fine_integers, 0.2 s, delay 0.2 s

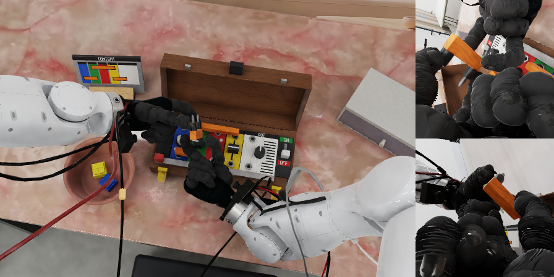R 393 45 188, 88 18 44, 9 -97 22, 31, tips 10 -124 199, 6 -169 199, 8 -122 129, 21 -120 123, 31 -118 111. L 405 58 202, -12 -99 10, 46 -14 -88, 50, tips -18 111 192, -16 177 196, -1 122 126, 9 123 120, 18 125 101. Camera 85 -24 957, 38 6 -93, 15 -99 0
39330,4485,18808,16005,3668,26326,3140,963,-12358,19949,635,-16948,19861,826,-12166,12940,2134,-12025,12330,3149,-11771,11103,40471,5838,20220,5917,18540,-21095,5023,-1836,11099,19220,-1646,17740,19553,-87,12200,12563,877,12304,11986,1782,12482,10055

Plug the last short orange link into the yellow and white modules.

40233,4741,19319,15961,3612,26334,0,1929,-13379,19325,1169,-15796,19258,824,-12166,12939,2120,-12027,12310,3147,-11772,11101,40451,5825,20220,5907,18535,-21098,4217,-1850,11100,19219,-1695,17807,19570,-89,12201,12560,876,12305,11983,1777,12485,10047
